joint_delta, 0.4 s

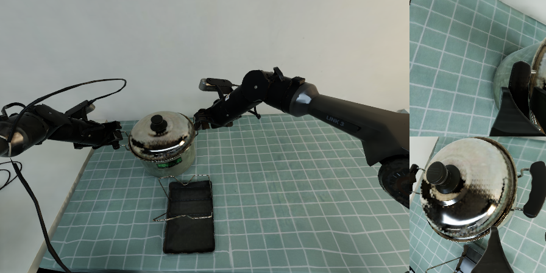R joints 36 113 -98 23 45 1, 403 41 190, 32 55 -78, 43 -81 -40, 53. L joints 17 92 -62 -32 38 17, 400 331 151, 53 -18 -83, 20 -92 34, 26. Camera 16 30 573, 67 3 -75, -1 -100 -5

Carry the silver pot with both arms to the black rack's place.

R466485526478428645501 L500500500500500500474
